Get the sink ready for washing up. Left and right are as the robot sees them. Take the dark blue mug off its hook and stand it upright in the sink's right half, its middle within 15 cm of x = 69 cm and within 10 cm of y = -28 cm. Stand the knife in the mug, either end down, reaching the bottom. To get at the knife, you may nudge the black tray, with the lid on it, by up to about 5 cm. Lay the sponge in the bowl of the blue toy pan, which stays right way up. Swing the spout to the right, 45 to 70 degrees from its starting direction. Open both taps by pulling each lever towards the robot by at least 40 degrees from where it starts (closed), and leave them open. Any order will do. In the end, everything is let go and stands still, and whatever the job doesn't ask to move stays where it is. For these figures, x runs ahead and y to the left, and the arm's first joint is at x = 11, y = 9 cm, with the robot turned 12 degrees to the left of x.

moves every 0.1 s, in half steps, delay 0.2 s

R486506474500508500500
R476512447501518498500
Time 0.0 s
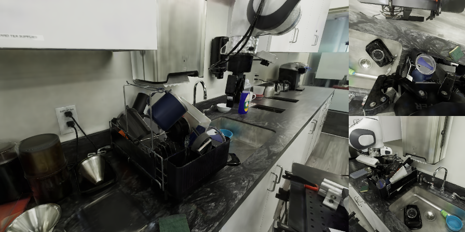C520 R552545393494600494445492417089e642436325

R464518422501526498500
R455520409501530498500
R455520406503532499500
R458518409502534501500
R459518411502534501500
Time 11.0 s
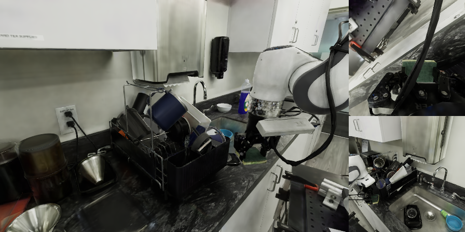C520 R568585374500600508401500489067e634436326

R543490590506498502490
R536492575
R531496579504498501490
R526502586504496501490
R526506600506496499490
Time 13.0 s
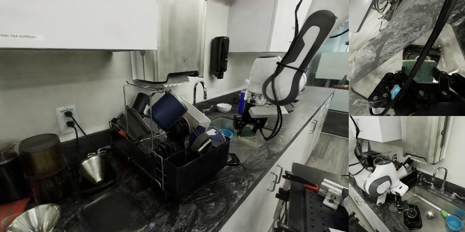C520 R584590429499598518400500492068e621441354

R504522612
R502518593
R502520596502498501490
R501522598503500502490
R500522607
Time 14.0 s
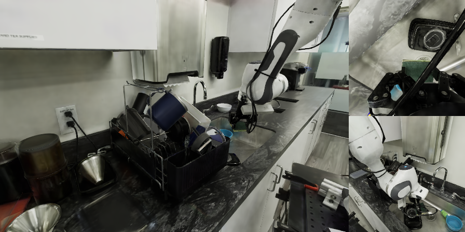C520 R588595458499597523400501493068e616450372

R496522591
R495524596501500503490
R496524606
R495522586
R495524586497500501490
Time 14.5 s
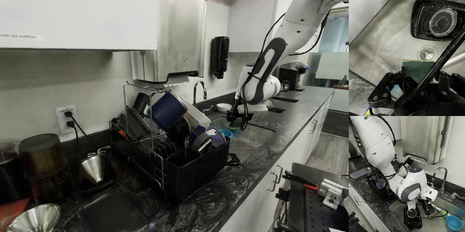C520 R589598473499596526400501494068e616456380

R494524590499500502490
R495524600
R494522583
R496526587
R496530591498498503490
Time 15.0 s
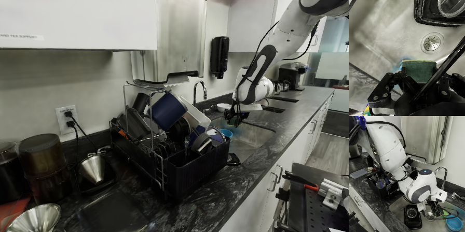C520 R591601488500596529400501495067e615464388

R495532600
R492528582
R490538583498500503490
R489548584
R489554587
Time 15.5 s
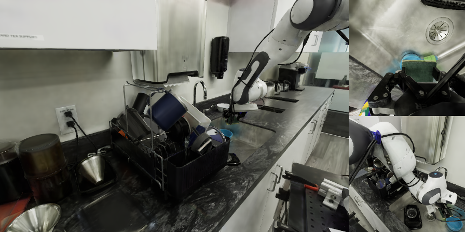C520 R593604502500595531400501495067e616473395

R490550575
R488552564495498504490
R486552553495498504490
R484548545494498505490
R484544538494498505490
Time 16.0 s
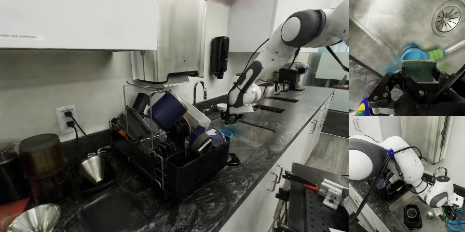C520 R594612513501595531400502496067e616484401

R486538531494498505490
R486532527494498505490
R487526523494498505490
R486524520494498505490
R486522520494498505490
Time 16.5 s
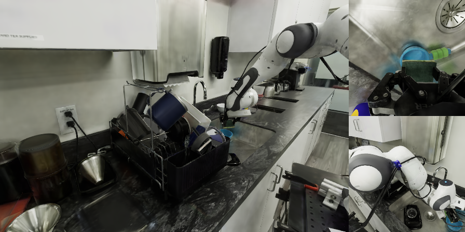C520 R593618518501595531400502496067e615492404

R486524517494498505490
R485520514494498505490
R486516510494498505490
R488510507494498505490
R488508504494498505490
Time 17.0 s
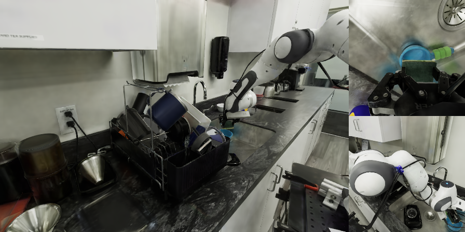C520 R593620520501595532400502496067e615495406

R488506504494498505490
R489506502494498505490
R491506503495498504490
R493504503
R496504502
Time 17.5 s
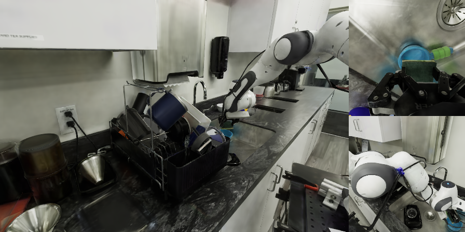C520 R592621520499595530400500495067e616497406

hold
hold
hold
hold
hold
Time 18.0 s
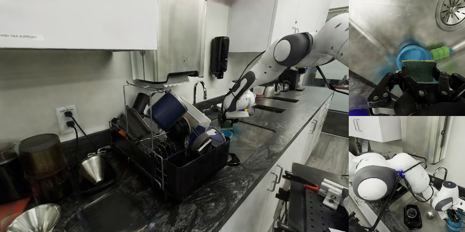C520 R591622521498596529400500495067e616499407

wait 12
R501524506
R502546511
R503562517
R504568522
R504564527
R502554528
R502544528
R502536526
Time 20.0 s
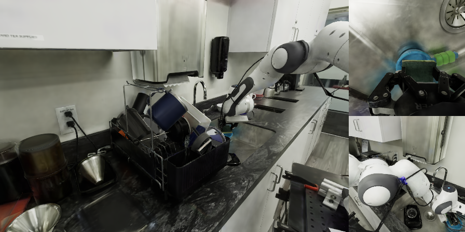C520 R592631521499596528400500495067e616505408

R501532523
R501530520
R502530518
R502530518
R502526516502500501514
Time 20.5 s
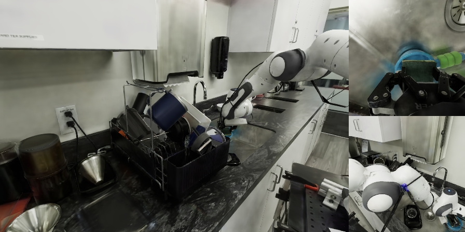C520 R592635523499596528400500495067e616512409

R503520514502500501512
R502516511502500501512
R503512509
R502510508
R503510507
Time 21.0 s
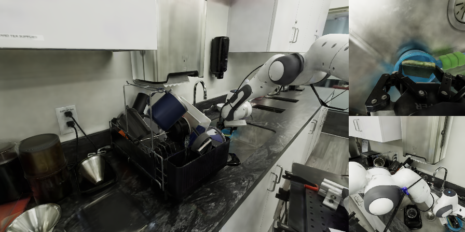C520 R592637524498596529400500495079e616515409

R501508506
R501504503
hold
hold
hold
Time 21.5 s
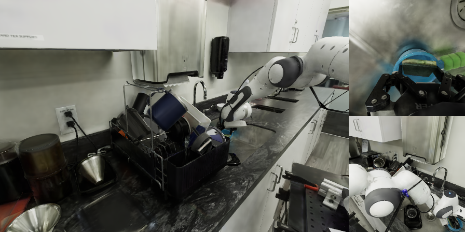C520 R592638525498596530400499495079e616516409

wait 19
R501456484
R502412472
R496370473507496500494
R494344477515492503494
R489338488525488505482
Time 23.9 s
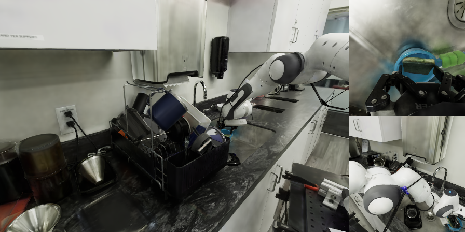C520 R592631525498595530400499495077e616509408

R488342497533484505486
R485350504539480507475
R482354512542478507485
R475358522543476508471
R470360533545476509479
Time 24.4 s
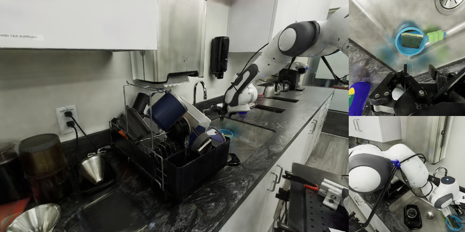C520 R589601528491588548401498486050e618488403

R456378557543476508473
R444396578542478507482
R445432581533482505472
R451462578525488505479
R461486575521492505488
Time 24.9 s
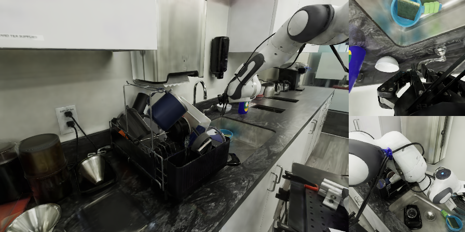C520 R582578535481574564404498473013e620481401

R470500569518494502500
R474504562515494503500
R478502557515494503500
R478500553513496502500
R482500551513496502500
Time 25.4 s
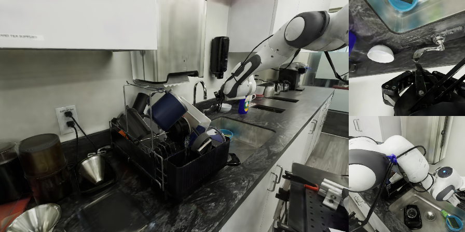C520 R577576542478570567405499470000e620485403

R485500548513496502500
R481502545511496502500
R484502538511498502500
R489504534509498501500
R492504529507498500500
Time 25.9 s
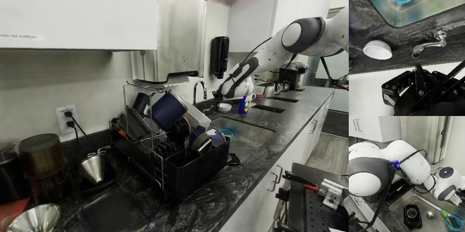C520 R574575546476568569405499469000e619489404

R494504527507498500500
R493504524507498500500
R494504523507498500500
R494502523506498502500
R495496521506500502500
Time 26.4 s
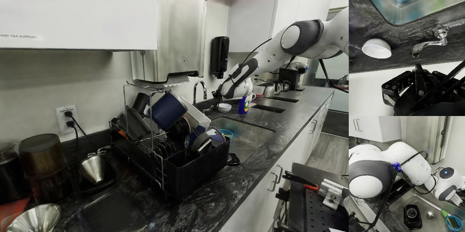C520 R574577547476568570405500468000e619491405

R499488516505500503500
R500486510
R501488506
R500494500
R499498497
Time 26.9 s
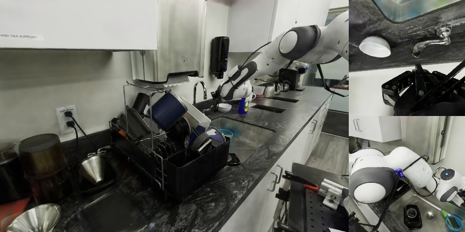C520 R574576550475566571406500467000e620495406

R499502494
R499502494
R502502494
R502502494
R502502494
R502502494
R501502496
R502500497
hold
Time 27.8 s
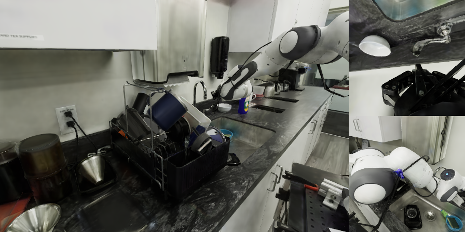C520 R573576550475565571405500467000e620495407

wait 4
R492516519
R485536540
R483538546
R479550556
R477554562
R477554562
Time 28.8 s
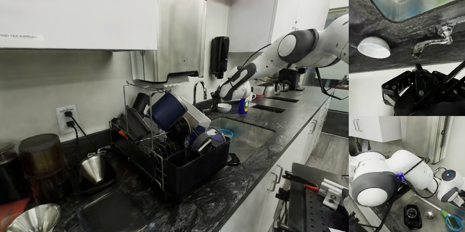C520 R573580552475566571405499468000e619501408

R477552559
R483538546
R486524534
R497516501
R504510469
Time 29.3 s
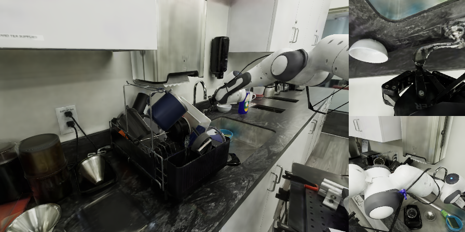C520 R571587559475566571405499468000e618514409

R505508443
R512508421
R510510410495500497500
R506512410492502494500
R503514415491502496500
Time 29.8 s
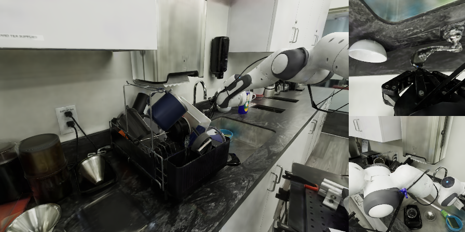C520 R570587554473562574406499467000e618510409

R502514433491502496500
R501512445492502497500
R503512456493504495500
R503508463495504497500
R503508468495504497500
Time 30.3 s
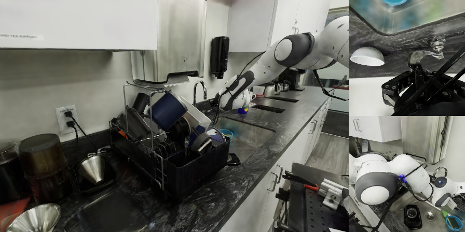C520 R569588544473564572406499466000e617499407

R501508470497504498500
R502508472497504498500
R502508472497504498500
R503508478497504498500
R506508485497506498500
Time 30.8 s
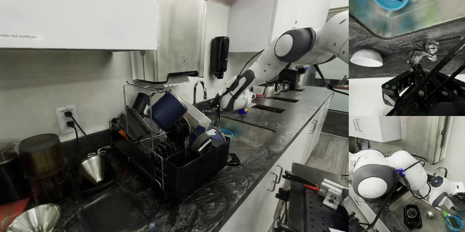C520 R568588539473564572406499466000e615495406

R507508490497506498500
R509508494497506498500
R511508495498504496500
R511508495
R509508497
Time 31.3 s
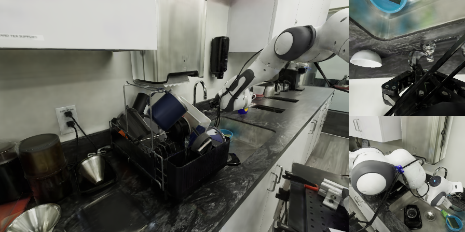C520 R567588538473564572406499466000e614494405

R508508496
R507508497
R507508497
R507508497
R507508497
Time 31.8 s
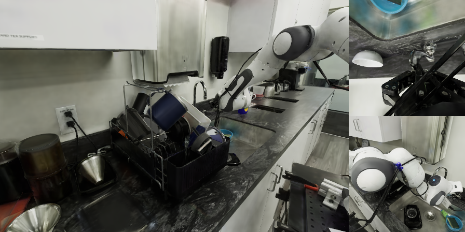C520 R567587537475565572405500468000e612492404

R512470475
R519432450
R514420427497496498500
R506418410497492498500
R491422400496486499500
R478436393497482498500
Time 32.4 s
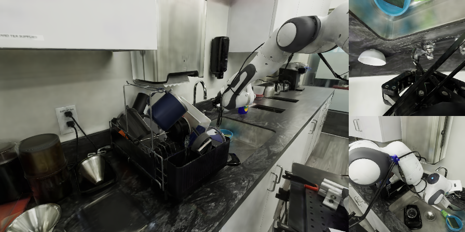C520 R571581531476566571405500468000e614483400

R468446391497476498500
R465450391497474498500
R471458422499478497500
R473456426499480497500
R469454425501478498500
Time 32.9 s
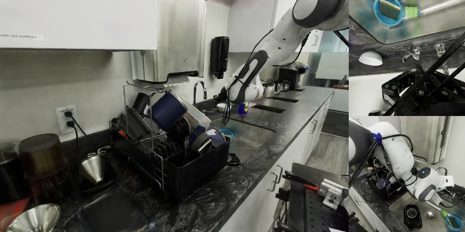C520 R569575512471570565408499461000e618468392

R463452416501476498500
R470454438503478499500
R465452438504480498500
R458450437504480498500
R448450428503478499500
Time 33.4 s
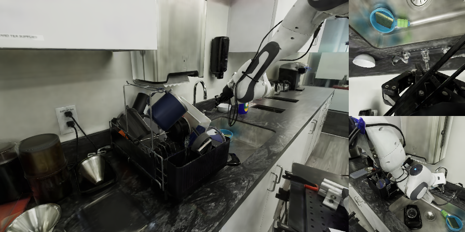C520 R566572498467573560412499453000e621460386

R454452447503480499500
R447452450503482499500
R442454453504484498500
R428454446503484499500
R437458462503486499500
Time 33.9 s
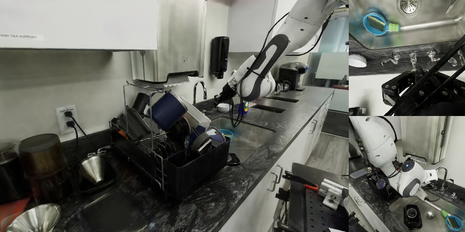C520 R560569485463574556416499446000e622454380

R425458468503488499500
R417458473503490499500
R406458475503490499500
R424460487503492499500
R442460518503494499500
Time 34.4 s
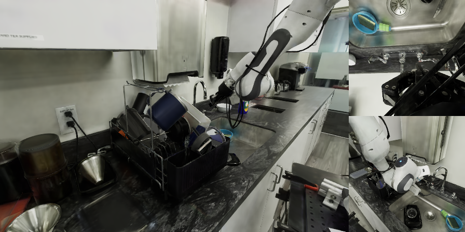C520 R549567476460575553419499441000e619452375

R458460547
R465460566
R466464561
R464468560
R462474559504498505500
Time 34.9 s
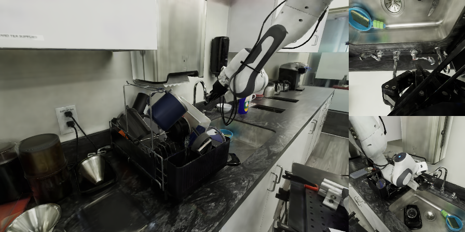C520 R544564476461576552420500440000e617451374

R462478559504496505500
R462480559504496505500
R462480556502496504500
R460478555503494502500
R460476555505494503500
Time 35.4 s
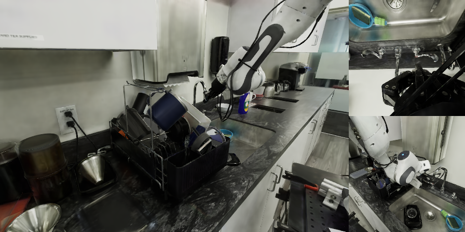C520 R543563481461576552419500441000e617452375

R462476552505494503500
R464478546505494503500
R466480540505494503500
R468480536506494502500
R467480533506492502500
